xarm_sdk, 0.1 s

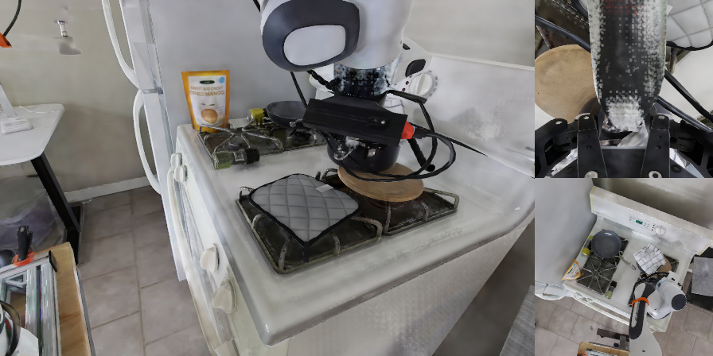R 657 -84 119, 42 20 -88, -41 91 0, 44. Camera 225 -367 343, 51 68 -52, 81 -58 4
arm.set_servo_cartesian([656.8, -84.5, 119.3, 179.7, 27.8, -155.6])
arm.set_gripper_position(430)

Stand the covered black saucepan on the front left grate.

arm.set_servo_cartesian([656.0, -86.1, 119.5, 179.6, 27.9, -155.9])
arm.set_gripper_position(439)
